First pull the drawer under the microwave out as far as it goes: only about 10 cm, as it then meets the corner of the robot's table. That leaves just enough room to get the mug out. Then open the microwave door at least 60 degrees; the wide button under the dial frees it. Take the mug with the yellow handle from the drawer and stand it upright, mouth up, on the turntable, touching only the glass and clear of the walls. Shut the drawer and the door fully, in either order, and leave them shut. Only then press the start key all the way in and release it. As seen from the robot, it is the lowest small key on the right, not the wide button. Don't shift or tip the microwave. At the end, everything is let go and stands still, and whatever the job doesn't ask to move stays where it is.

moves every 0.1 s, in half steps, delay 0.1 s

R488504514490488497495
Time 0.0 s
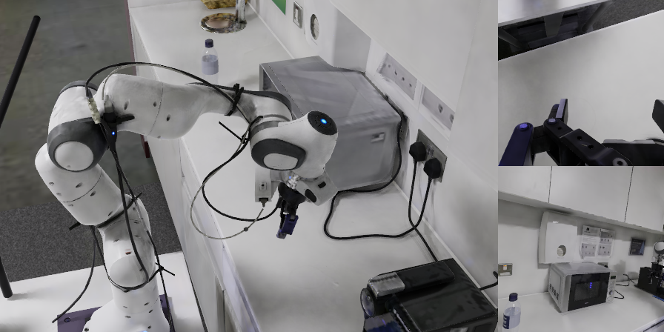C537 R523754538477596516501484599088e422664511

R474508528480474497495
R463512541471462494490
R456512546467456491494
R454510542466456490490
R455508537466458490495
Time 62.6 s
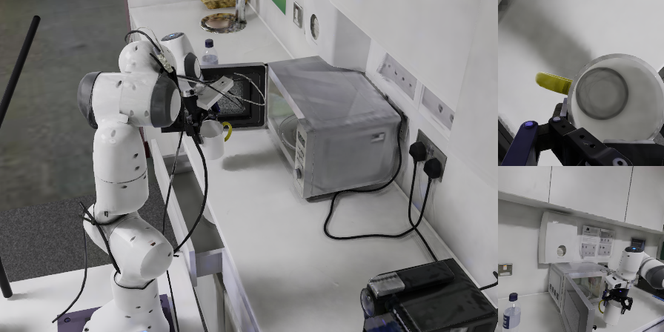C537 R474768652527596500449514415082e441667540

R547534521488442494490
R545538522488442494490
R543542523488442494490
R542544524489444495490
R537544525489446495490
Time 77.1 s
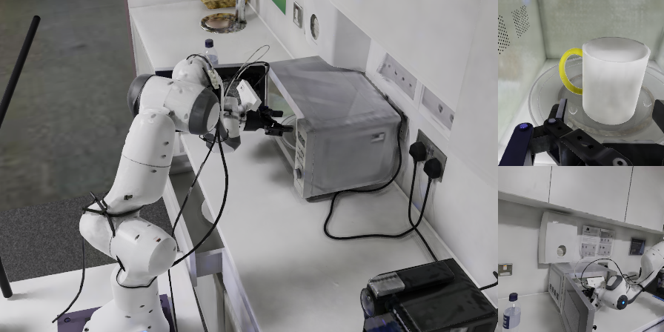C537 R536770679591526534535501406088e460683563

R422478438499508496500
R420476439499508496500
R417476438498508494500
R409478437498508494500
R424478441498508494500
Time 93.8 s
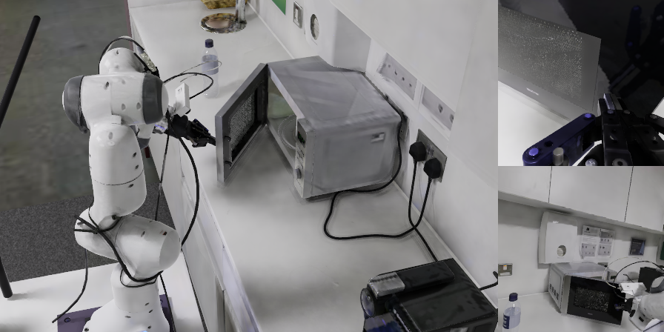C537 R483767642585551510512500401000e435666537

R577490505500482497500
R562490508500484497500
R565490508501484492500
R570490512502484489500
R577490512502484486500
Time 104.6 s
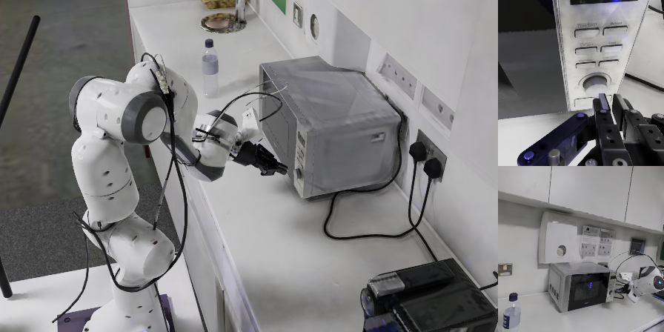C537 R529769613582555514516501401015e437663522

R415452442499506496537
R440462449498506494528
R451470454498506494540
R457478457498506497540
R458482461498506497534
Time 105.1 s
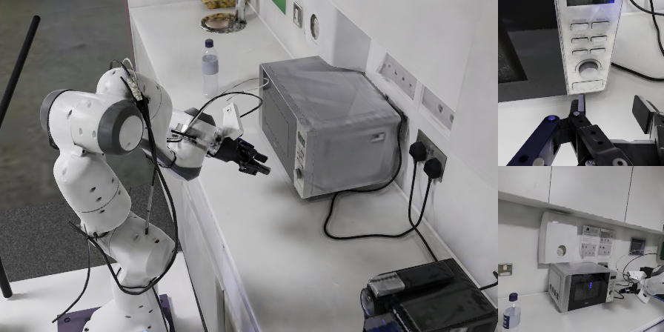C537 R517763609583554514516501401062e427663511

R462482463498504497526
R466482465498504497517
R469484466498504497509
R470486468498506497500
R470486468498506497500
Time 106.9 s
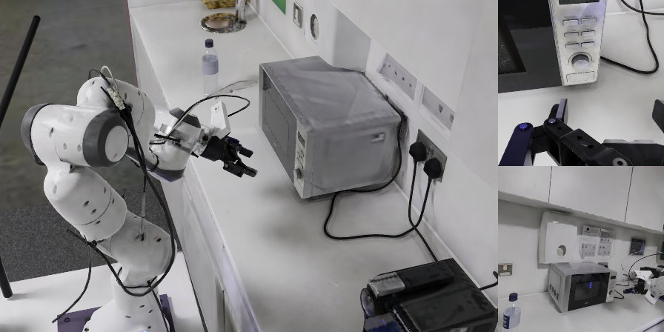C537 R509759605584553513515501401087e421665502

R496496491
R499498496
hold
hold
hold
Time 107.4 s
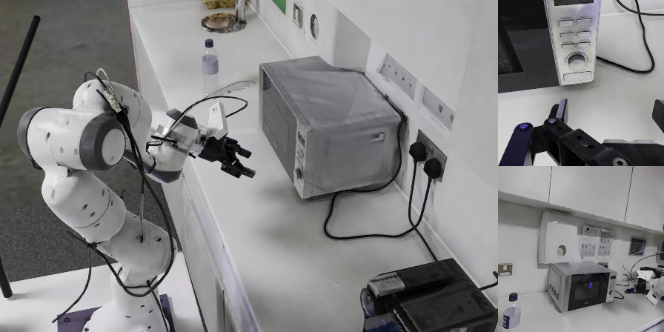C537 R509759604584553513514501401087e420665501

hold
hold
hold
hold
hold
hold
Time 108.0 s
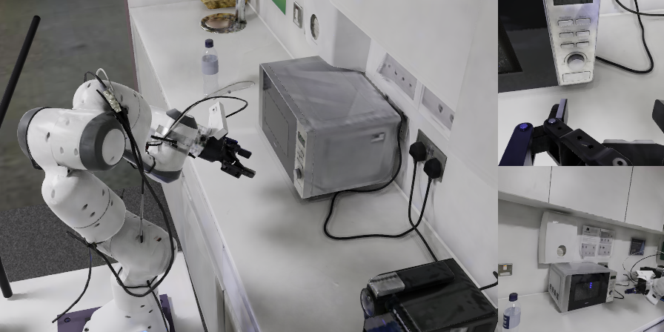C537 R509759603584553512514501401087e420665501

hold
hold
hold
hold
hold
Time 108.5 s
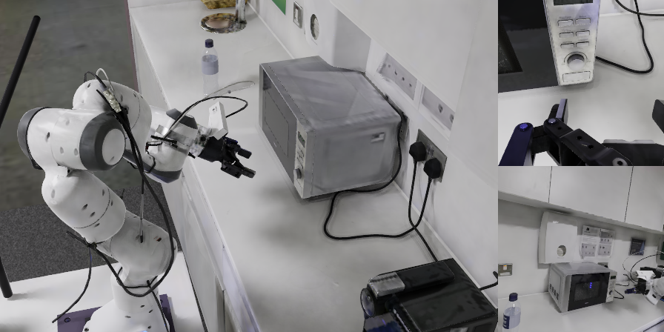C537 R509759603584553512514501401087e420665501

done
